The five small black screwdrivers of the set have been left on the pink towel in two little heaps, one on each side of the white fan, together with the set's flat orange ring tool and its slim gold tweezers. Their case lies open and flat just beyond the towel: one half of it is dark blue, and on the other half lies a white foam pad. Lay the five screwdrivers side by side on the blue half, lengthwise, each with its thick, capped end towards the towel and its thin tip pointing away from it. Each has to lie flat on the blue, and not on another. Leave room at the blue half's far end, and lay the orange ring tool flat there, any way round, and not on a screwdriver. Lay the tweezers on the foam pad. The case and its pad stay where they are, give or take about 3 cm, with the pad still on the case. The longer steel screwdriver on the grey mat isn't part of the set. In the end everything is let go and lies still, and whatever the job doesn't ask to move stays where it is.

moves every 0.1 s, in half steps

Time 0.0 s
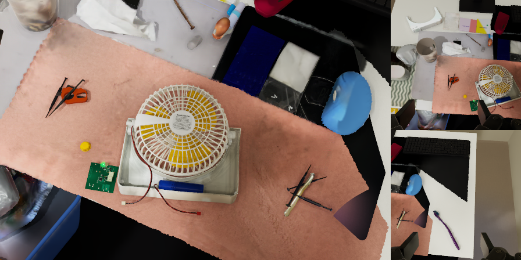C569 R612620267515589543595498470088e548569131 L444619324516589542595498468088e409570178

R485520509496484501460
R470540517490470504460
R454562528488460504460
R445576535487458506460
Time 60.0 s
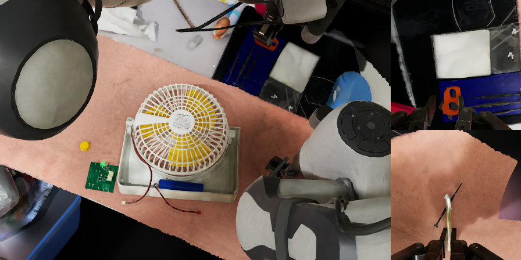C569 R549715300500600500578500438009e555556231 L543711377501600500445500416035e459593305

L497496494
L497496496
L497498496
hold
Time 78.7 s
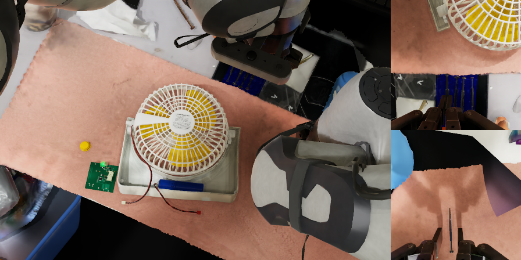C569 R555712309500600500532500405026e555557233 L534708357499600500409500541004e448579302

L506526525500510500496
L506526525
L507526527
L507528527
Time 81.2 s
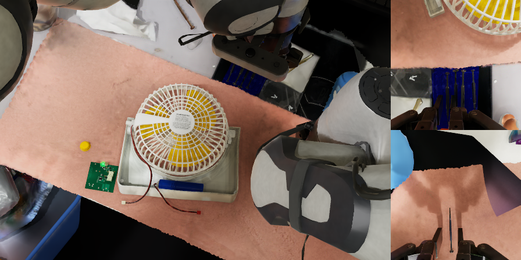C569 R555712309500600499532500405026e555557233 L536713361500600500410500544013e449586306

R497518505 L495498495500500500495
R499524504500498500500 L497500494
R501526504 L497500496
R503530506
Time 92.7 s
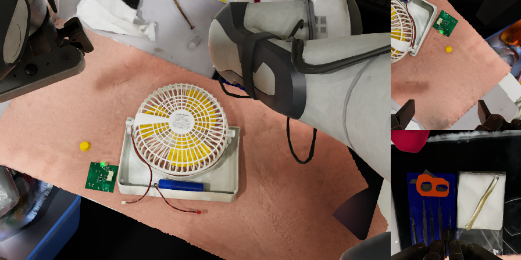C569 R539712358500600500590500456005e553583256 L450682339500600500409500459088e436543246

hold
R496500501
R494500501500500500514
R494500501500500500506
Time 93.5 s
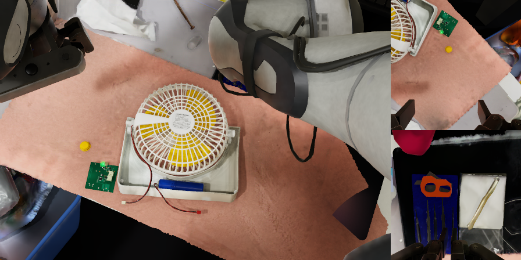C569 R538710358500600501590501456010e553582256 L451682339500600500409500459088e436543246

R501492496
R503498493
R503500493
R503502493
R503500493
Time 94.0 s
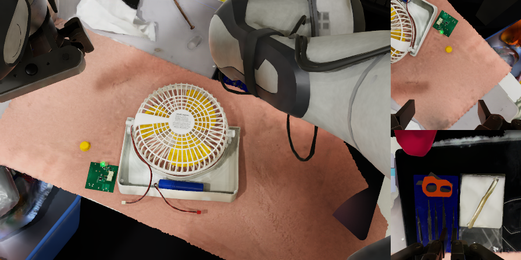C569 R538710358500600501590501456010e553581255 L451682339500600500409500459088e436543246

R503500493
R501500496
hold
hold
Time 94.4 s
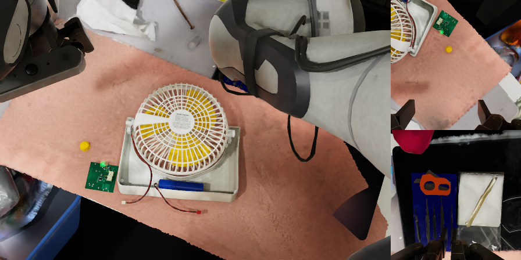C569 R538710357500600500590500456010e553581255 L451682339500600500409500459088e436543246

hold
hold
R500470502500502500540
R500440502500502500540
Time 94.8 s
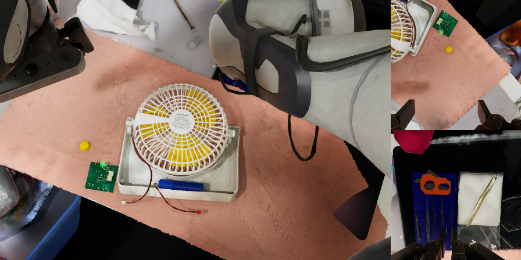C569 R538708357500600500590500457019e553580255 L451682339500600500409500459088e436543246

R500398502500502500540
R500366502500502500540
R500358500500502500540
R502364500500502500536
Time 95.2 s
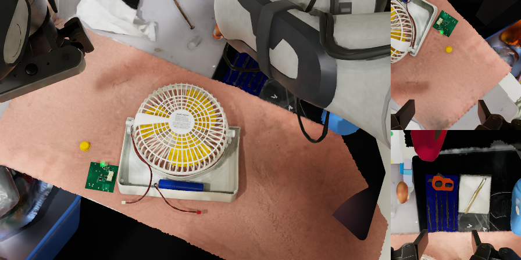C569 R538690357500600499590500457072e555573250 L451682339500600500409500459088e436543246

R502414502500504500522
R503462504502504498510
R501498506
R501518506
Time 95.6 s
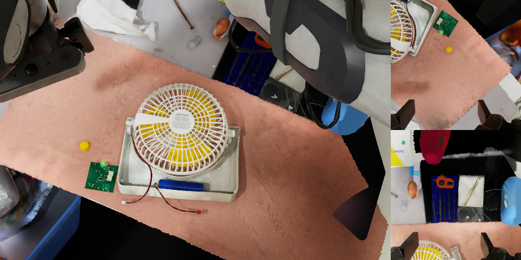C569 R538680357499600500590500456088e556568246 L451682339500600500409500459088e436543246

R499520506
R497516509
R498514511
R498512512
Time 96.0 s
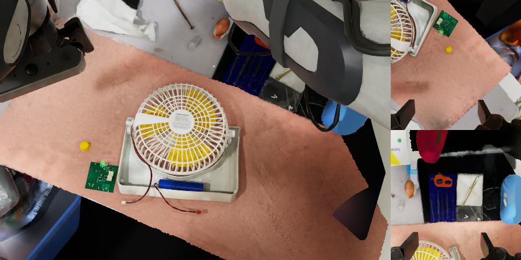C569 R539681356500600499590500456088e556568246 L451682339500600500409500459088e436543246

R498508512
R498504512
R498500511
R499496508
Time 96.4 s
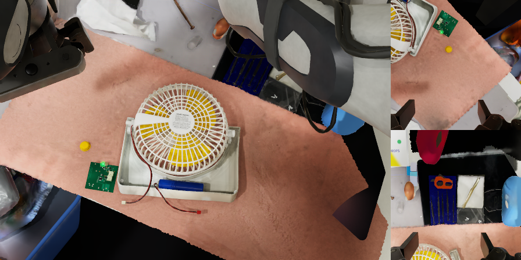C569 R538683357501600500590499456088e555569247 L451682339500600500409500459088e436543246

R499496506
R499496504
hold
hold
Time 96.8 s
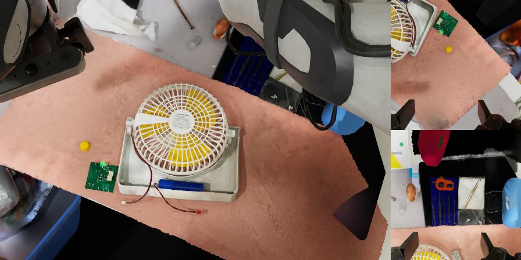C569 R538682358501600501590500456088e555569247 L451682339500600500409500459088e436543246

hold
hold
hold
hold
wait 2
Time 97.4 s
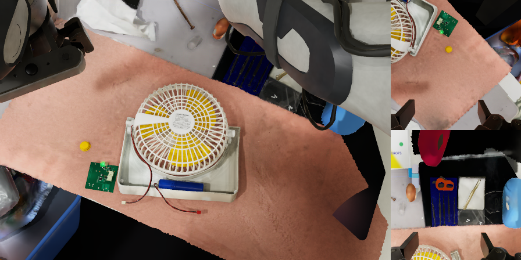C569 R538682358501600500590500456088e555569247 L451682339500600500409500459088e436543246

hold
hold
hold
hold
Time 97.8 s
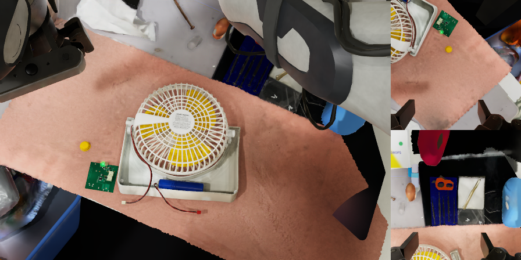C569 R538682358501600500590499456088e555569247 L451682339500600500409500459088e436543246

hold
hold
hold
hold
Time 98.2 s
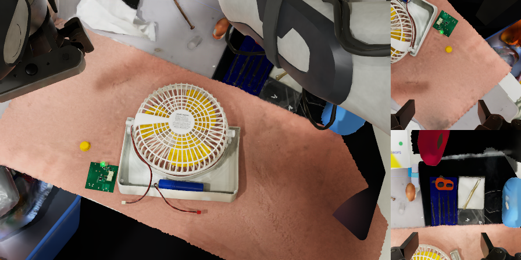C569 R538682358501600500590499456088e555569247 L451682339500600500409500459088e436543246

hold
hold
hold
hold
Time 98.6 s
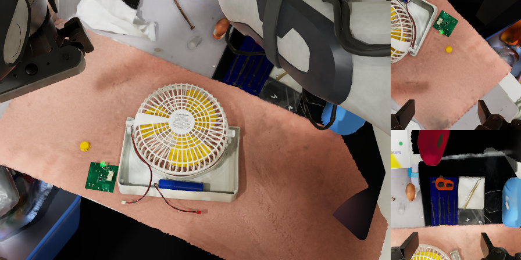C569 R538682358501600500590499456088e555569247 L451682339500600500409500459088e436543246

done
